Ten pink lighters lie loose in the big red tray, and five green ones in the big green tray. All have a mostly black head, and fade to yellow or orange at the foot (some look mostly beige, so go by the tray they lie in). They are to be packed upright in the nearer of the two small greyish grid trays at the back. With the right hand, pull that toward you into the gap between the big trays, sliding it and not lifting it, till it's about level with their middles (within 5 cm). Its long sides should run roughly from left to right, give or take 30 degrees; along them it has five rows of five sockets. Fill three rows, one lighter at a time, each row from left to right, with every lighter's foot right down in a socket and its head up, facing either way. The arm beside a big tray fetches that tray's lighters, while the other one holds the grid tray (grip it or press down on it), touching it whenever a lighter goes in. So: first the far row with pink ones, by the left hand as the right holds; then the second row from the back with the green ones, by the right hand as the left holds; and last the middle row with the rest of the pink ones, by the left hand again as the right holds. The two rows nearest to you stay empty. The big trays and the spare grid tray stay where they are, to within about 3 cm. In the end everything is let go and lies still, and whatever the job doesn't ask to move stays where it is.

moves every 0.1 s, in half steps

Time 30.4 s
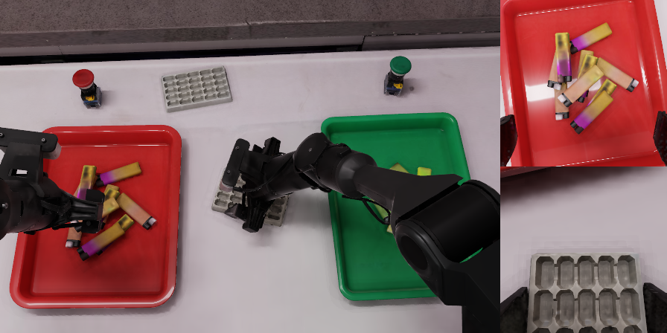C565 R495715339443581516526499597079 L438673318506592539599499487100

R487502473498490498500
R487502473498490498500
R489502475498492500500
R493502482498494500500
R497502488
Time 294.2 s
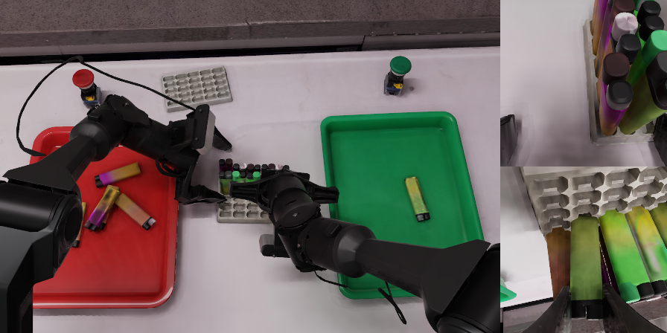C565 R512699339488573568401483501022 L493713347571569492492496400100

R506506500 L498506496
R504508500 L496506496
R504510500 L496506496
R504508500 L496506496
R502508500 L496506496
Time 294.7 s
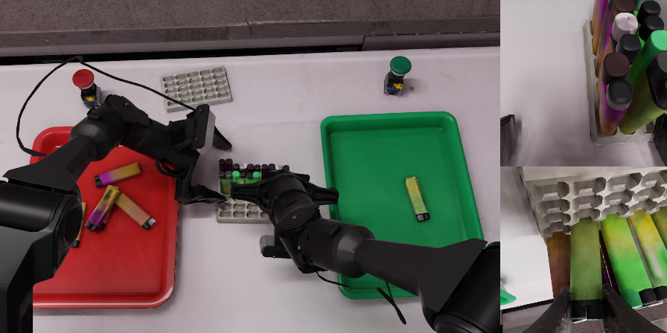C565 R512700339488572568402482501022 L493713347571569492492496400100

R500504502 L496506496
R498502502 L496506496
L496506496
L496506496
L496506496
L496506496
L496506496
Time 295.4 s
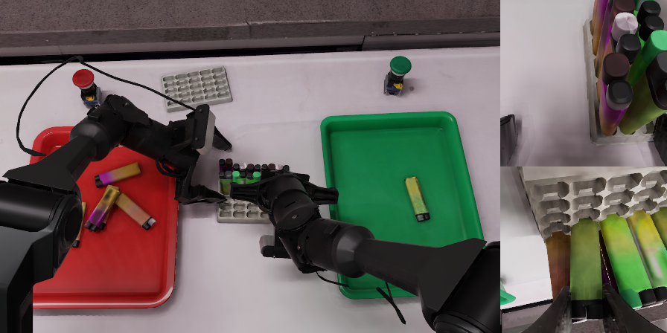C565 R512700339488572568401483500022 L493713347571569492492496400100

L496506496
L496506496
L496506496
L496506496
L496506496
L496506496
L496506496
L496506496
R500500500500500500514 L496506496
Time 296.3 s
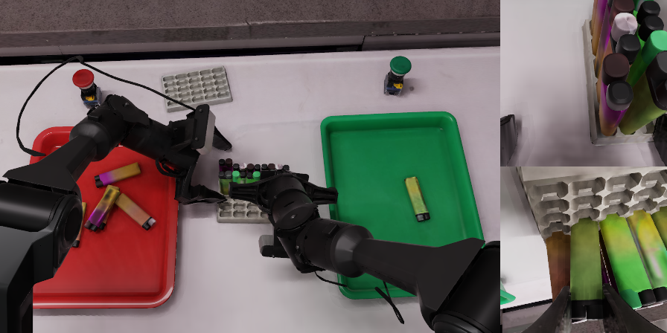C565 R512701339488573568401483501023 L493713347571569492492496400100

R500500500500500500509 L496506496
L496506496
R500490500 L496506496
R500490500 L498506496
R500490500 L496506496
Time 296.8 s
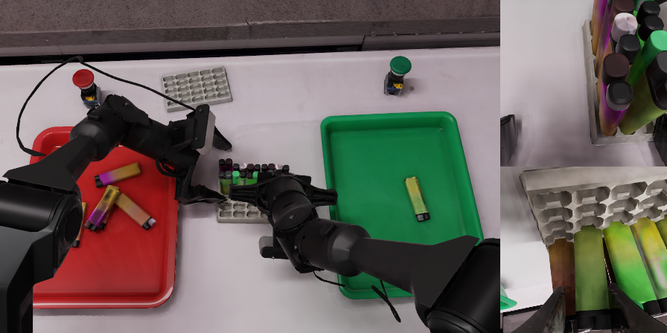C565 R512702339489573567401484501030 L493713347571569492492496400100

R500490500 L496506496
R498482492 L496506496
R499474484 L496506496
R502468472 L496506496
R506466464 L496506496
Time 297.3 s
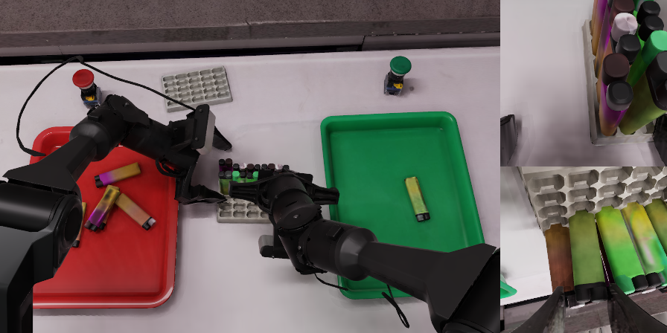C565 R512698338488572568402482502030 L493713347571569492492496400100

R508462456 L496506496
R511462452 L496506496
R512468459493506510500 L498506496
R516476469491514522500 L496506496
R517488477488520531500 L496506496
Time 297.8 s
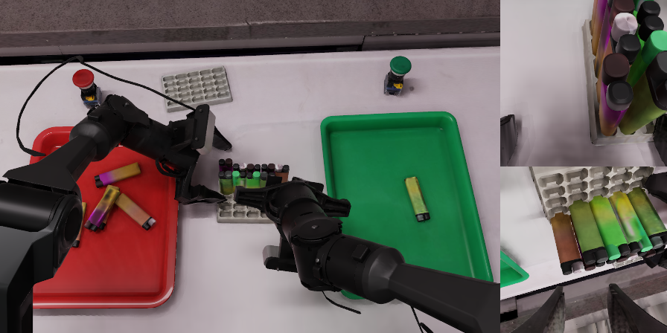C565 R515688331487572568403475508030 L493713347571569492492496400100

R519496481486524537500 L496506496
R519502485484526539500 L496506496
R519502485484528541500 L496506496
R521504487484528541500 L496506496
R521506487486528541500 L496506496
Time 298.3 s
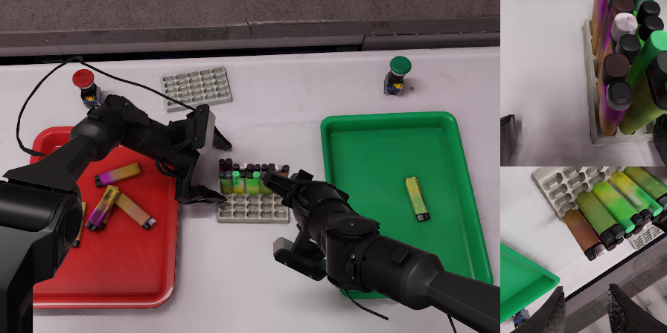C565 R521686329484573566415456529030 L493713347571569492492496400100

R521508487486528541500 L496506496
R523510485486530541500 L496506496
R525510487484530541500 L496506496
R525512487484530541500 L496506496
R525514487486532541500 L496506496
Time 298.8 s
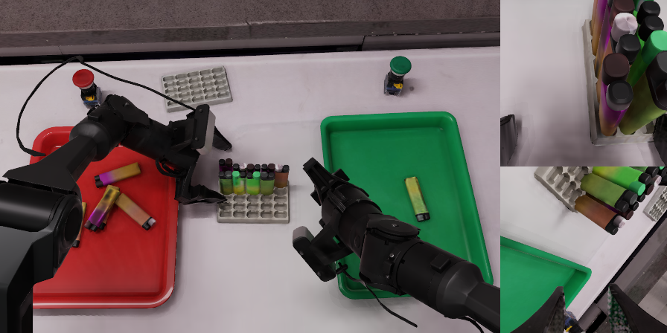C565 R531685327483574565440440553030 L493713347571569492492496400100

R525514487486532541500 L498506496
R525516487488532543500 L496506496
R525516489488532541500 L496506496
R525518489488534541500 L496506496
R523516491488534541500 L496506496
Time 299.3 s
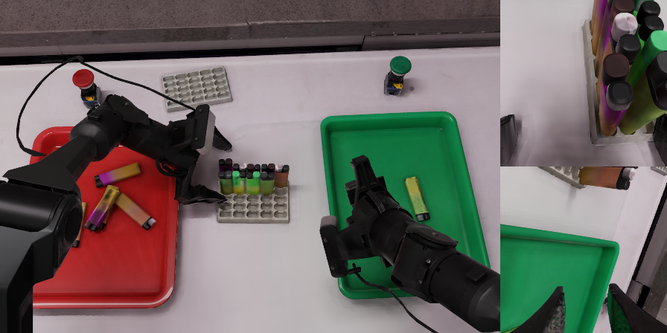C565 R542686326484574565472433569030 L493713347571569492492496400100

R523518491490534542500 L496506496
R522518493490534544500 L496506496
R522520493492536544500 L496506496
R520520495492534542500 L496506496
R518520495494536542500 L496506496
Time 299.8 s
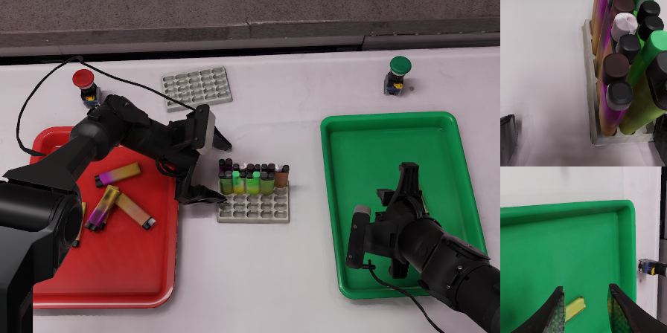C565 R552689323487574566507435575030 L493713347571569492492496400100

R518518497494534542500 L496506496
R518520497494536544500 L496506496
R518520499496536542500 L496506496
R516520501496538544500 L496506496
R514518503498538544500 L496506496
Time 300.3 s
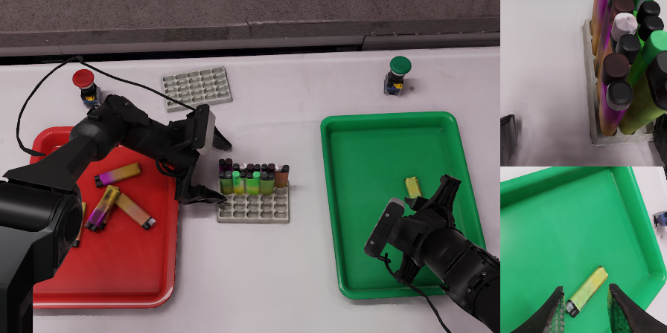C565 R561692322491575566541443571030 L493713347571569492492496400100

R512518503498538544500 L496506496
R512518505498538544500 L496506496
R512518507500538544500 L496506496
R512518507500538544500 L496506496
R510520509500538544500 L496506496
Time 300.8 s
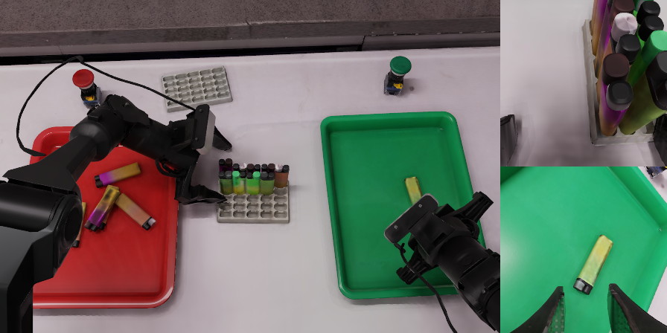C565 R569696320496575566570456556030 L493713347571569491492496400100

R508520508500538544500 L496506496
R505522510498538546500 L496506496
R505524510498538544500 L496506496
R501526512498534544500 L496506496
R495524512500530542500 L496506496
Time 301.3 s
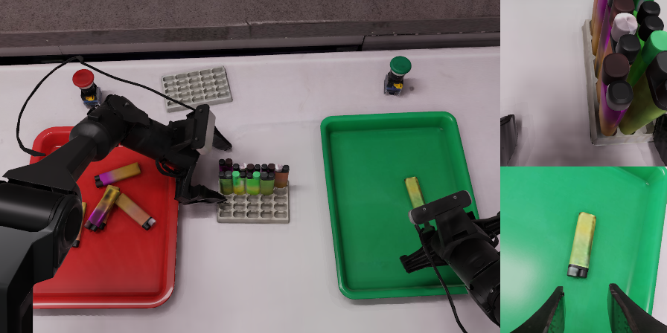C565 R575699320499576565591474531030 L493713347571569491492496400100

R487520511500522536500 L496506496
R483520511500516532500 L496506496
R483522513498514528500 L496506496
R483524513498512528500 L496506496
R485524515498514528500 L496506496
